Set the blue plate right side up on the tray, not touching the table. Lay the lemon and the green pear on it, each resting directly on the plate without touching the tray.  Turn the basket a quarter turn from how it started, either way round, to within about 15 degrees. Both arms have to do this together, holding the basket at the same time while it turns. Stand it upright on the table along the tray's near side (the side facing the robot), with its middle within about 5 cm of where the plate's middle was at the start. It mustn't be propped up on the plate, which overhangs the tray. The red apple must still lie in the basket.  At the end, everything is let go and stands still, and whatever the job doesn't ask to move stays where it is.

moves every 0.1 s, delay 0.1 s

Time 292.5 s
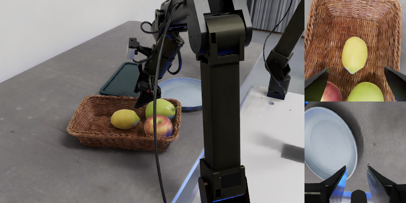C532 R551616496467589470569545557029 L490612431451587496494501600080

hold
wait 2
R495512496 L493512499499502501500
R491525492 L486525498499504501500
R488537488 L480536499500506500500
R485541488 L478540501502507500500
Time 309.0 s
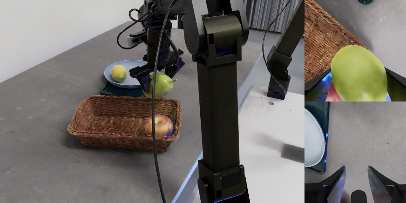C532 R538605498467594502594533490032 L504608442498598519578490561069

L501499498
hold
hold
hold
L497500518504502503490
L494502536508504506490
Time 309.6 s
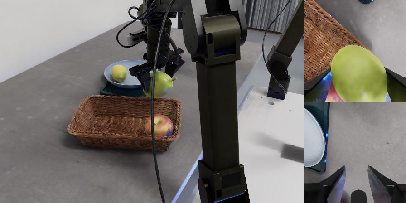C532 R538605498467594502594533490032 L504608443498598519579490561069

L490503556514508510490
L487502567517509513490
L486501573519510514490
L486501573519510515490
L485501573519510515490
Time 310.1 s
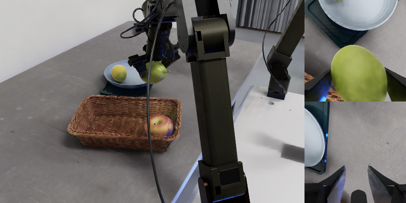C532 R538605498467594502594533490032 L501610469487591541587490549069

L485499574519510515490
L486503572518510514490
L486507570517509514490
L488524552512506510490
L491537537507504507490
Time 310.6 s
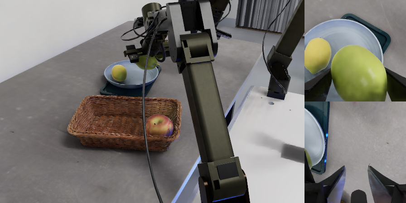C532 R538605498467594502594533490032 L495615502479573565594497534069

L493535521503502503490
L495525511502501502490
L497508507503500502490
L498502504
L498503501
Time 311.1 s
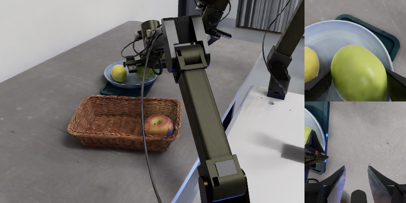C532 R538605498467594502594533490032 L493627509478569569595499532069

L497503501
L497503501
L498503500
L499503500
L499502500
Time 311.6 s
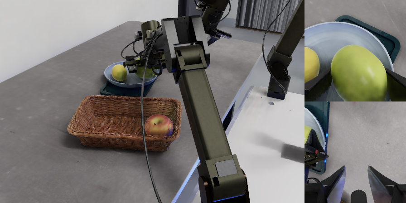C532 R538605498467594502594533490032 L493627510477569569595499532069

L499502500
L499502499
L500502499
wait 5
L500501499499500499516
L500501499499500499516
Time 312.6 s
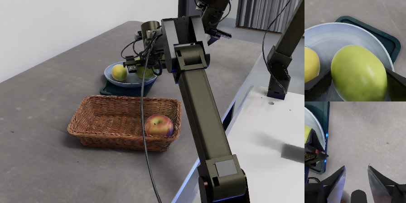C532 R538605498467594502594533490032 L493627510477568569595500532069

L501501499500500500514
L501496502
L499494503
L499494502
L500495502
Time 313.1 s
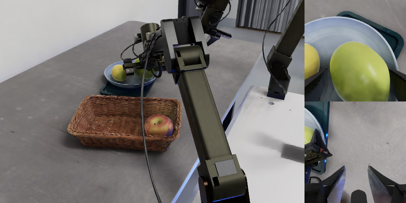C532 R538605498467594502594533490032 L493629509477569568595500532084

L502482495
L504468488
L500456474497502500500
L495456463494503500500
R497501486 L484475450487505500500
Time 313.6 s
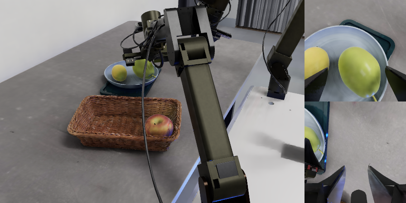C532 R538605498467594502594533490032 L493616503477570568595501531084

R495502473 L473492443483507500500
R491503457 L470504439480508500500
R489504450 L472505439480509500500
R488505445500503501500 L473502440480510500500
R488505446500504501500 L474502441480510499500
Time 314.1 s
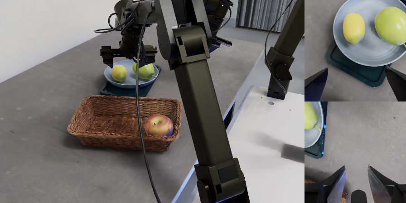C532 R535606480467595502594533493032 L479611476482585549597508522084

R487504445500504501500 L474502441481510499500
R485502445500504501500 L474500440481510499500
R485503445500504501500 L473499440481510500500
R486503445500504501500 L473499440481510500500
R487504445500503501500 L473500440480510500500
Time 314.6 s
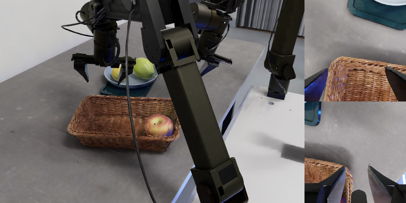C532 R529609452468595503594532492032 L465610449487596524599512507084

R488504445 L472501440480510499500
R490503456 L479504449483509498500
R492503466 L484504458486507498500
R496502484 L493502478492505499500
R499501497 L501502492496503498500
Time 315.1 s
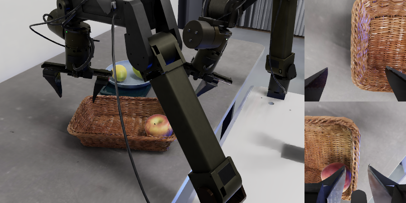C532 R524610429466594502594534492032 L452609425488599502599512494084

L504503499498502498500
L504503499
L503503499
L503503500
L502502499
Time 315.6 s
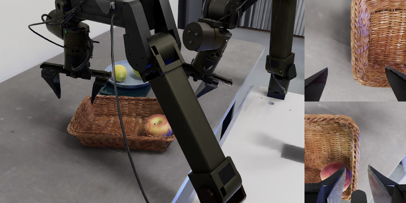C532 R524610428467594503594534491032 L452610424488599499599512492084

L502501500
hold
hold
R495512500500500500513 L499512501501500499462
R491523500500500500513 L497524501501500500462
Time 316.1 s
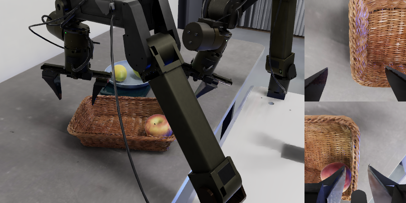C532 R524611429467594503594533491034 L452611424489599499599511491077

R488534500500500500508 L495534502501500500474
R486537499 L492536503501501501493
R488530499 L492530503
R492522498 L494523502
R496511497 L496510502
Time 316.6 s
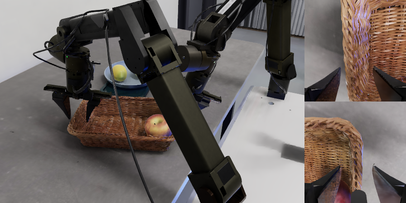C532 R519625430467594505594533489045 L452625424490600498599509490046

R500506498 L497503501
R501503498 L498501501
R502502499
R502502498
R502502498
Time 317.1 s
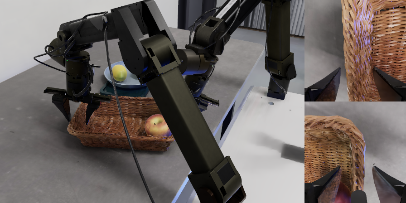C532 R518627430467594504594534489045 L451627425490599499599510490046

R501501499
hold
hold
hold
R500500500500500500460 L500500500500500500460
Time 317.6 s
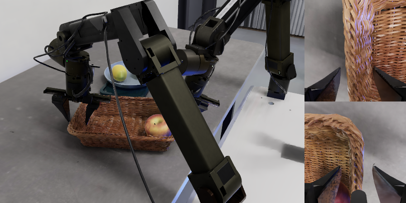C532 R518627429467594504594533490045 L451627425490599499599510490046

R501501500500500500460 L500500500500500500460
R500500500500500500469 L500500500500500500468
R499499500500500501484 L501500499500500500480
R500500500500500500484 L501500499500500500480
R500500500500500500484 L501500500500500500480
R500492500 L500492500
R500484500 L500484499
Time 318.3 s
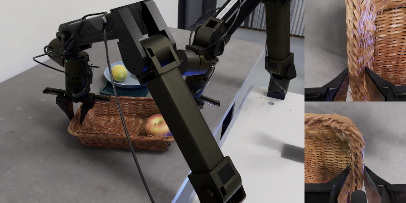C532 R518627429467594503594533491017 L450627425490599499599510490022

R499478500 L500479500
R500478500 L500478499
R500485500 L500485499
R499492500 L500492499
R499496499 L500495499
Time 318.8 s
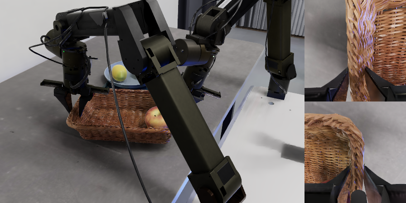C532 R518621429467594504594533491017 L450621425491600499599509491022

R499496499 L500495499
R499496499 L499495499
R499496499 L499495499
R499497499 L499496500
R499498500 L500497500
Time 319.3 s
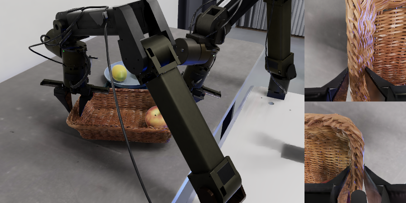C532 R518620429468595504594533491017 L450620424491600499599509491022

L500498500
hold
hold
hold
R509500518500492500490 L512500499500491500490
R519500537500483500490 L525500497500483500490
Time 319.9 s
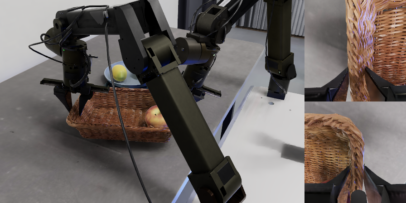C532 R520620431467594502594533494017 L452620424490600499599510494022

R521499549500477501490 L533500497500477501490
R519501551500476501490 L534500496500475501490
R516501550500475501490 L536500496499474502490
R514501550500475501490 L538500497499474502490
R512501549500474501490 L540500499499473502490
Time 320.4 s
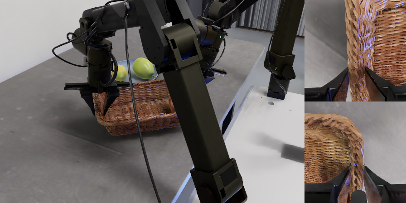C532 R530619453469595490591532525017 L468620423492600496596509527022

R510500548500474501490 L541500500499473502490
R508500547500474501490 L543500502499473502490
R507500546500474501490 L545500503498473502490
R505500543500474501490 L546500505498473502490
R503500542500474501490 L546500507498473502490
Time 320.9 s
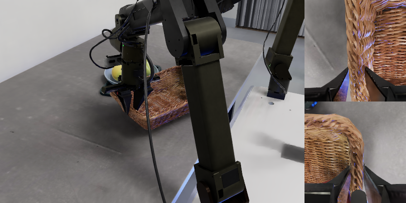C532 R535619476476594478575533558017 L489619426494600492578510562022

R502500540500473501490 L548500510499473502490
R501500539500473501490 L549501512499473502490
R499500536499473501490 L550501515498472502490
R499500535499473500490 L550502517498473501490
R498501533500473500490 L551504520498472501490
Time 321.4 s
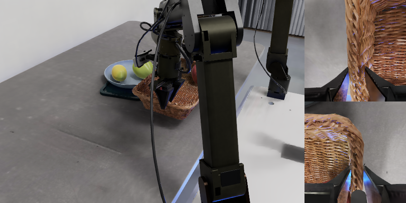C532 R534619499487594469542534584017 L516618434496599490543511589022

R498503531500474500490 L551505521498473501490
R498511521499480500490 L538513516498479501490
R499518512499486500490 L524520508497485500490
R499520505500493500490 L508522502497492500490
R499518501500497501490 L500522499498495501490
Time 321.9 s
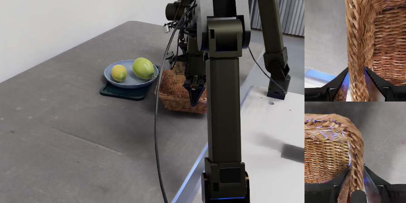C532 R534624510495594466519534592017 L532623442499599489518511598022

R499511499 L497515497498498501490
R500506498 L497508496497498501490
R500502498 L497505496497499501490
R500502498 L496504496497499501490
R500502498 L496504496497499501490
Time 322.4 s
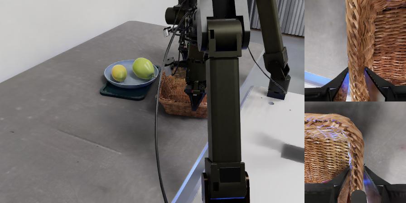C532 R533627510495594466518534592017 L532626442499599489518511598022

R500502497 L496504496497498501490
R500501498 L497504495498499501490
L498503496
L498502496
L498502496
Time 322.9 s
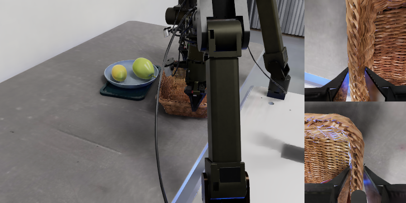C532 R534627510495594466518534592017 L532627442499599489518511598022

L498501496
L498501496
L498501496
L498501497
L499500497
L499500498
L499500498
L499500498
L499501498
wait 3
R501500501501500499529 L499500499499500501527
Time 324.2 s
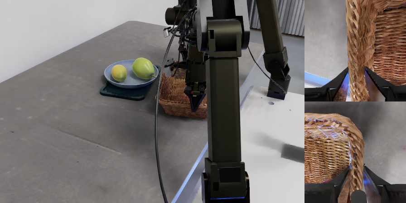C532 R533627509494594465517535592017 L532627442499599488518512598022

R501500501501500499529 L499500499499500501527
R500500501500500500523 L501500502500500500522
R499500500500500500505 L505498511505500497505
L505498512506501497500
L505498510505501497500
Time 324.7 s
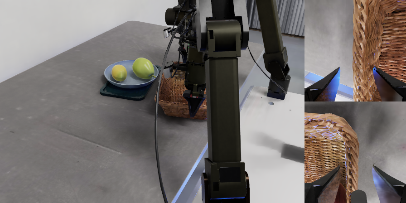C532 R534628510496594466518534592045 L531628439496599483516517597048

L503497506503500498500
R500488502 L502485504
R500477504 L502474504
R501463506 L501463502
R502455507 L501457500
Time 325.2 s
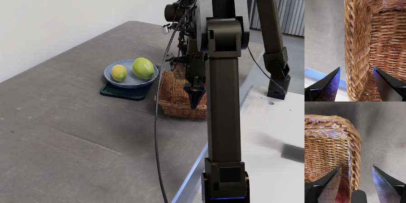C532 R533622510496594466518534592045 L531621442498599487516513598048

R504460506 L501462498
R505468504 L501470496
R504483502 L501485496
R502493501 L501497497
R501499501 L501503498
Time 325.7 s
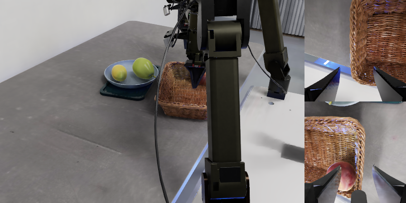C532 R533608512496594466518535592045 L531607443498599488516512598048

L501503499
L501502499
L501502499
hold
hold
hold
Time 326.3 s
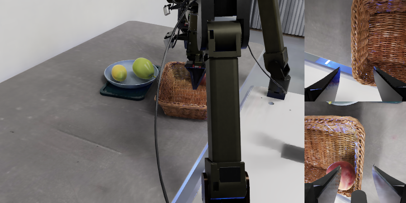C532 R534608513496594466518534592045 L531607443499599487516513598048

hold
hold
hold
hold
hold
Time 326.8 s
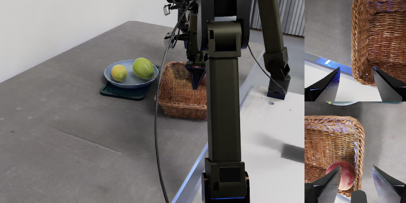C532 R534608513496594466518534592045 L531607442499599487516513598048

hold
hold
hold
hold
hold
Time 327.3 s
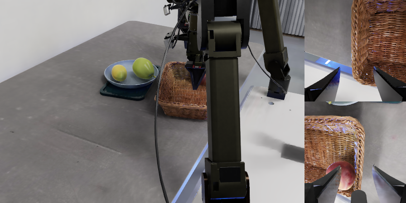C532 R534608513496594466518534592045 L531607442499599487516514598048

hold
hold
hold
hold
hold
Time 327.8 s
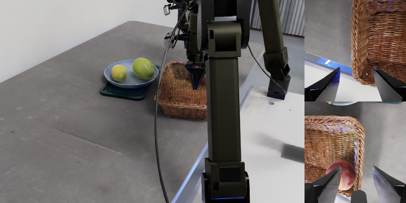C532 R534608513496594466518534592045 L531607442499599487516514598048

done
